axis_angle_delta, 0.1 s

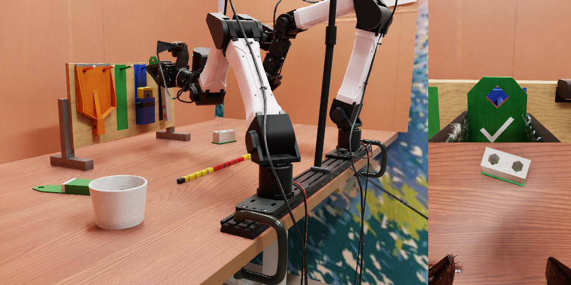R 304 -274 162, 42 1 -91, 2 -100 0, 69. L 532 -43 254, 97 1 26, 1 -100 1, 37. Camera -320 965 277, 53 -83 -19, -84 -54 0

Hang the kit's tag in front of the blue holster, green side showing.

right position: 0.0 0.0 0.0; rotation: 0.21 -0.95 0.22 0.1; gripper: 6.9
left position: 0.2 -0.1 -1.0; rotation: 0.61 0.79 -0.05 1.1; gripper: 0.0
